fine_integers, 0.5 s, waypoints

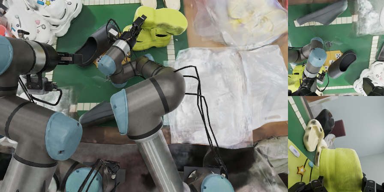R 722 62 176, 88 -45 -15, 3 -27 96, 64. L 380 283 421, 48 -1 -87, 2 100 0, 88. Camera 74 6 975, 33 4 -94, 5 -100 -2
72211,6168,17640,16552,7720,9573,6443,37997,28283,42135,247,26354,-73,8759

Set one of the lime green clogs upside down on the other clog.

72194,6271,16947,16556,7736,9578,2522,37997,28283,42134,247,26354,-73,8760
